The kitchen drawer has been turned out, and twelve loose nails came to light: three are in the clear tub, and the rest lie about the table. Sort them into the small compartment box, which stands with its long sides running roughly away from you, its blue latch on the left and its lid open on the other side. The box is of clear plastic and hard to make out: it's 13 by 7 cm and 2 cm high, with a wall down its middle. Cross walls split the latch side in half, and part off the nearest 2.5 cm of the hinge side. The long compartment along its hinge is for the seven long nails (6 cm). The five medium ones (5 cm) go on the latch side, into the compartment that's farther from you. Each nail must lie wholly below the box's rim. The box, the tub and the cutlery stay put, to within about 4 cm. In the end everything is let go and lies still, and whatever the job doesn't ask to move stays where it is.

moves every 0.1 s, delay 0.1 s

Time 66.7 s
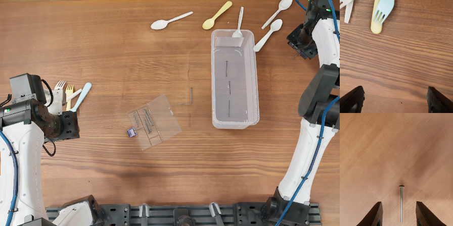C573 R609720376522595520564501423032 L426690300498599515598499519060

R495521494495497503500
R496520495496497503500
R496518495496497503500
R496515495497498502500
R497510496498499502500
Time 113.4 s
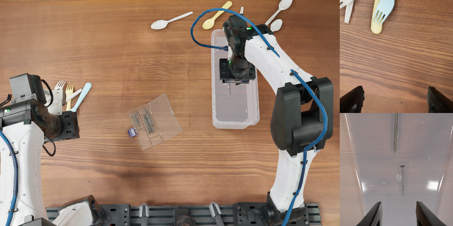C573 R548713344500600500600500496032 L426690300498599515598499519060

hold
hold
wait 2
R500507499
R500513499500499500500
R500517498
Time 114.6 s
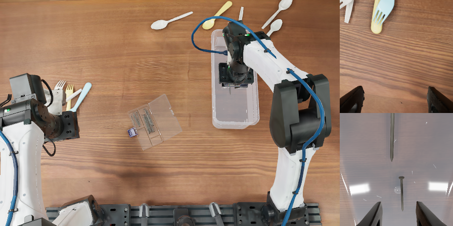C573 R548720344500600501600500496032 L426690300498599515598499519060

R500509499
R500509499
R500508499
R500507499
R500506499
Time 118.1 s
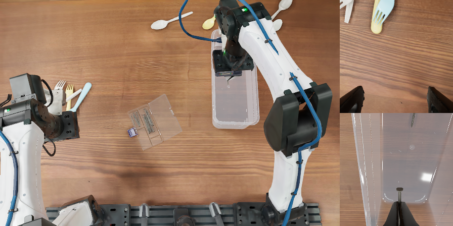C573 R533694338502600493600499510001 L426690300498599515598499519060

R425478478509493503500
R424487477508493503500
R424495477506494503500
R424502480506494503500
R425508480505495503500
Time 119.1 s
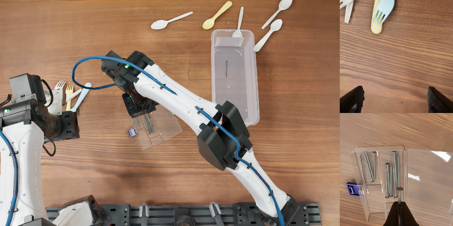C573 R478710318504600496593498537001 L426690300498599515598499519060

R474511497504500504500
R485503501504501504500
R492500501503501503500
R495498498
R496494497
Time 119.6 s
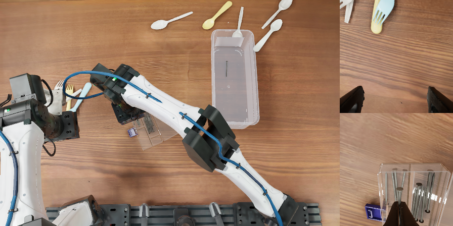C573 R473717317502600498592499539001 L426690300498599515598499519060

R495490499
R495490499
R495490499
R495490499
R495490499
R495490499
R496490500
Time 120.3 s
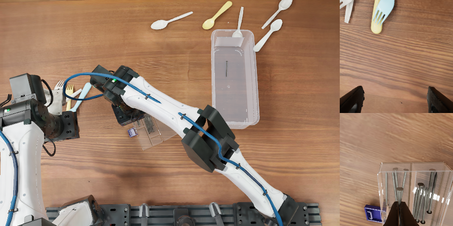C573 R473717317502600498592499538001 L426690300498599515598499519060

R497491502
R498491503
R498491503
R498491503
R498491502
R498492502
R498493502
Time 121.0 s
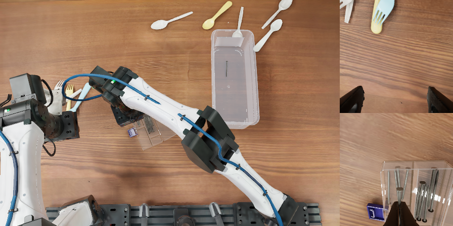C573 R472716317501600499592499538001 L426690300498599515598499519060

R499497501
hold
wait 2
R500506501
R500511501500501500500
R501515500
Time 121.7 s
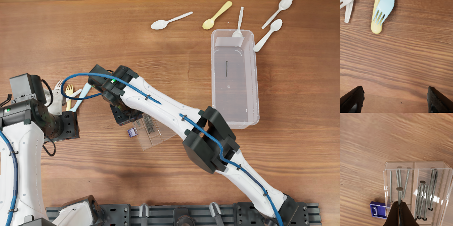C573 R471715318499600501593501538001 L426690300498599515598499519060

R505519498
R507520496498501496500
R507519496498501497500
R507517496498501497500
R509515495497501496500
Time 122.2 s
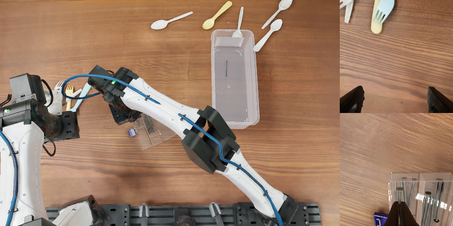C573 R470718318498600502593501537001 L426690300498599515598499519060

R507512495497500496500
R507511496497500497500
R507511496497500497500
R507511496497500497500
R507511496498500497514
R506510496498500497509
R504498498499500498505
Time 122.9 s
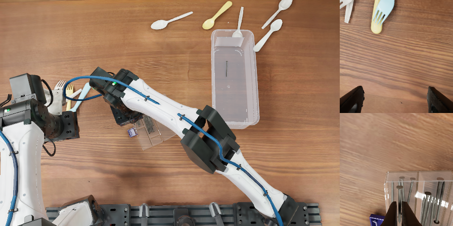C573 R471720317500600501593500537011 L426690300498599515598499519060

R501485500500500500500
R500466502502501502500
R496447506504501505500
R505436515507503507500
R515430524509505508500
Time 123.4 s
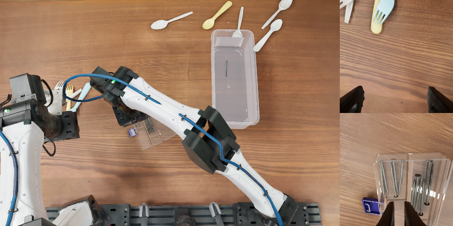C573 R474712315503600499593498537009 L426690300498599515598499519060

R534436533510507505529
R550447541510509503529
R562461544509509500514
R568472541508507498500
R567478541508506498500
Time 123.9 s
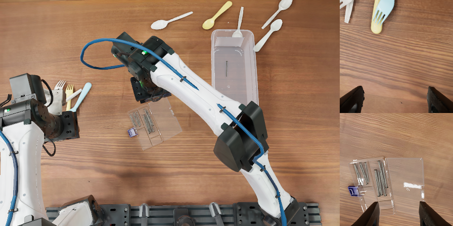C573 R494692330499600508597499523038 L426690300498599515598499519060

R566480541509505499500
R566479541509505500500
R566479541509504500500
R565483540509504500500
R565488540509504500500
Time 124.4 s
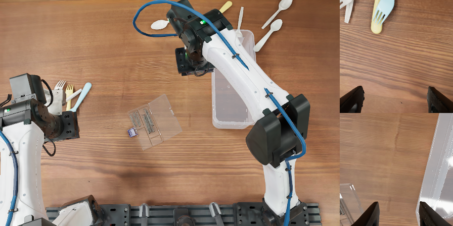C573 R525686349500598519600498508038 L426690300498599515598499519060

R561500535508503500500
R557509533508502500500
R546524525507502500500
R537535519506502501500
R524546510504502501500
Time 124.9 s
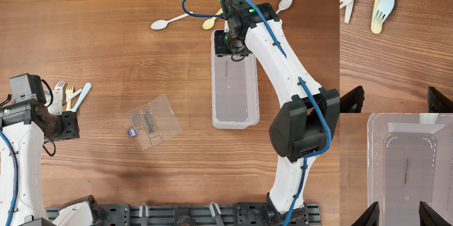C573 R545694362502595530600499499038 L426690300498599515598499519060

R515552505504502502500
R506544500503501502500
R502535497
R500519498
R499510500
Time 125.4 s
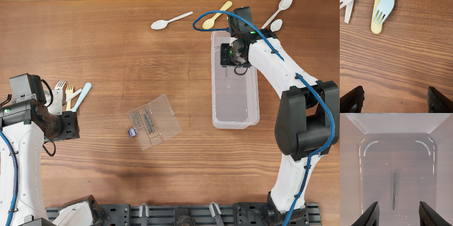C573 R549710363502594535600500496038 L426690300498599515598499519060

R499507500
R499506501
R498506501
R498506501
R499506500
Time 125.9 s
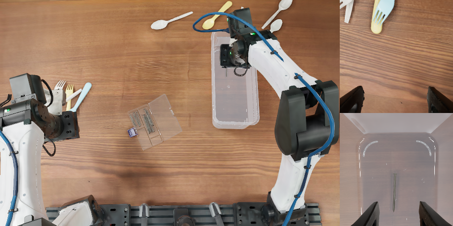C573 R549710363501594535600500496038 L426690300498599515598499519060

R499507499
R500507499
R500506498
R500503499
hold
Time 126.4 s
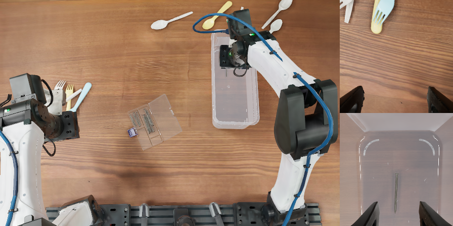C573 R548712363500594534600501497038 L426690300498599515598499519060

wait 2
R500506499
R501513498
R501518496499501500500
R501520496
R501517498
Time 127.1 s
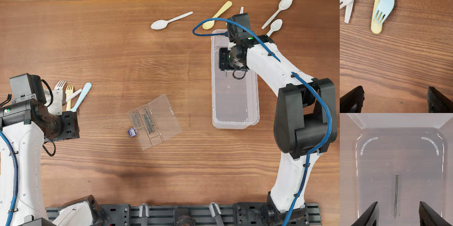C573 R548716362500594534600501497038 L426690300498599515598499519060

R500514498
R500511499
R500510499
R500509499
R501509498
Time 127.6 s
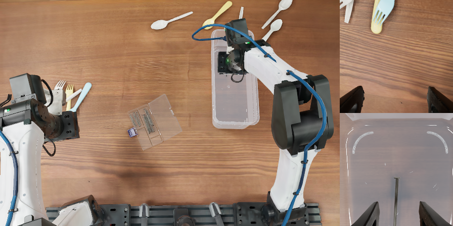C573 R548721363500594534600501497038 L426690300498599515598499519060

R500508498
R500507498
R500506499
R501505499
R500503499
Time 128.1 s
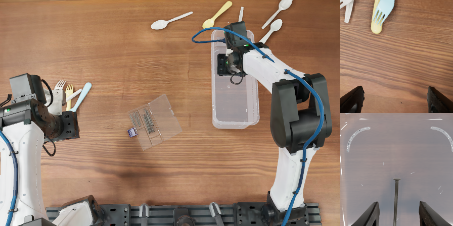C573 R548724362500594534600501497038 L426690300498599515598499519060

R500503499
R501503498
R501503498
R500503498
R500503498
R501503498
R501502498
R501502498
R501502498499501499462
R500503498499501499462
R502502498499501499487
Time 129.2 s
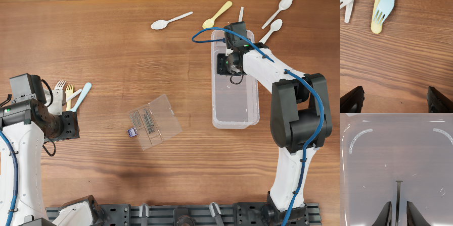C573 R548724363499594535600502497001 L426690300498599515598499519060

R502502498
R502502498
R502502498
R502489498
R502476498
R502450500
R501425505503500499499
R495402513509498500499
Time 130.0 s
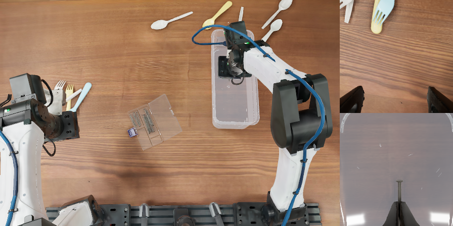C573 R550721355502598522600499497002 L426690300498599515598499519060

R490385522514497502499
R479391512515495502499
R469406501514493502499
R452432482510490501499
R441448472509489501499
